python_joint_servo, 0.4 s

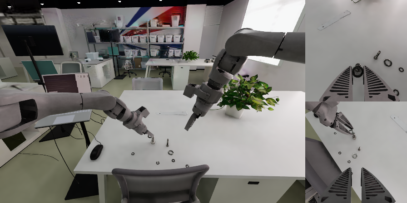R joints 60 -52 -98 -102 92 -78 12, 536 -152 239, 18 23 -96, 78 -62 0, 28. L joints -36 45 101 -92 -85 40 -1, 646 45 90, 39 -44 -81, -75 -67 0, 32. Base. Camera 43 25 630, 89 0 -45, 0 -100 0
right.servo_j([1.042, -0.915, -1.713, -1.776, 1.606, -1.357, 0.202])
right.gripper.move(0.028)
left.servo_j([-0.626, 0.790, 1.761, -1.601, -1.492, 0.702, -0.023])
left.gripper.move(0.032)
base.move(0.000, 0.000, 0.000)

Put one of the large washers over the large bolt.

right.gripper.move(0.029)
left.servo_j([-0.618, 0.732, 1.757, -1.537, -1.491, 0.701, -0.031])
left.gripper.move(0.030)
